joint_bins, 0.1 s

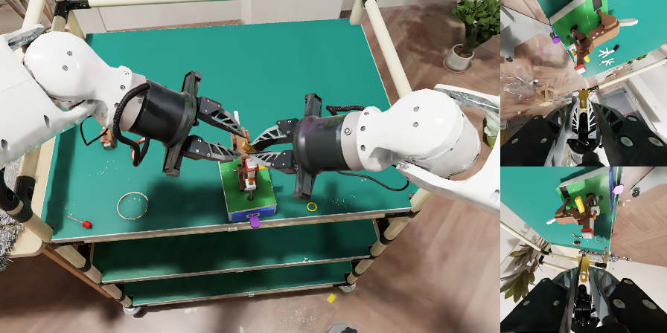R joints 16 -38 -27 -100 -115 -10 -24, 506 -35 242, 37 72 -58, -92 24 -30, 17. L joints -25 -66 51 -68 97 25 54, 508 -6 262, -2 -81 -59, 92 -24 30, 26. Camera 179 6 746, 51 -5 -86, -9 -100 1

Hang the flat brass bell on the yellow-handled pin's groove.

128 128 128 128 128 128 128 0 129 127 128 128 128 128 126 78
